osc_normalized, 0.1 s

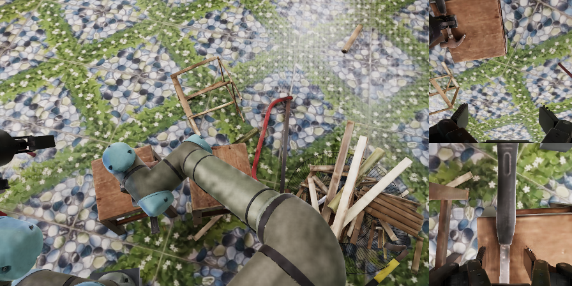R 321 135 269, 0 0 -100, -13 99 0, 52. L 370 331 600, 46 -1 -89, 0 100 -1, 88. Camera 62 -62 1187, 40 -5 -91, -12 -99 0

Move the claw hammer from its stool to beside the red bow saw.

[0.000, 0.000, -0.005, 0.000, 0.000, 0.000, -0.18, 0.000, 0.000, 0.000, 0.000, 0.000, 0.000, -1.00]
